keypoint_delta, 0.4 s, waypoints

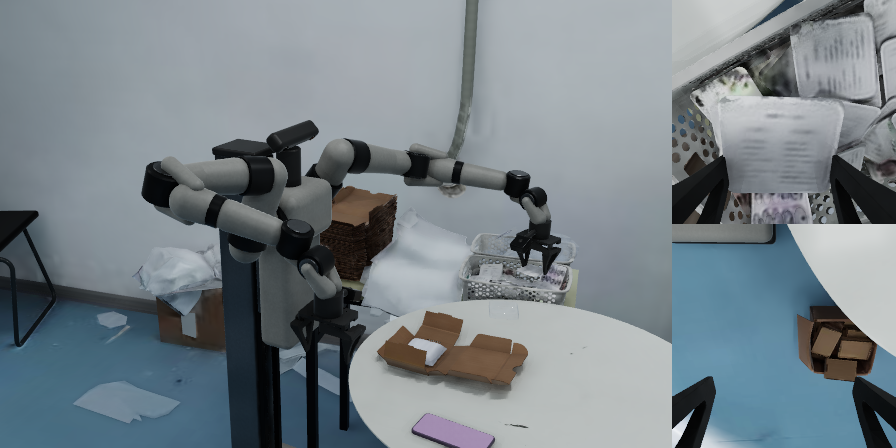R -17 740 1291, -2 100 4, 88 4 -47, 89. L 540 797 1845, -1 100 0, -70 -1 71, 61. Base. Camera 865, 0 34 94, 100 0 0

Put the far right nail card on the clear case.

R500500500 L443493434484500467507501521 B500500500
